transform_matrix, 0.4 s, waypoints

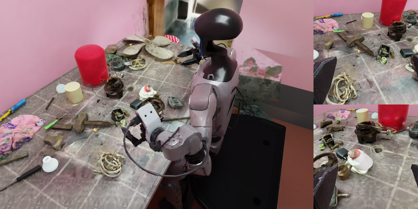R 212 -237 177, 81 54 -23, 53 -84 -12, 82. L 165 284 260, 89 -37 -25, -37 -93 4, 82. Camera -98 658 769, 32 -65 -69, -89 -45 0
right matrix: 0.262 0.529 0.807 0.212 0.023 -0.840 0.543 -0.237 0.965 -0.124 -0.232 0.177; gripper: 0.082
left matrix: 0.251 -0.372 0.894 0.165 -0.055 -0.927 -0.370 0.284 0.967 0.043 -0.253 0.260; gripper: 0.082

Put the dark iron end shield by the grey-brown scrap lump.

right matrix: 0.262 0.871 0.416 0.255 0.203 -0.471 0.859 -0.078 0.943 -0.141 -0.300 0.177
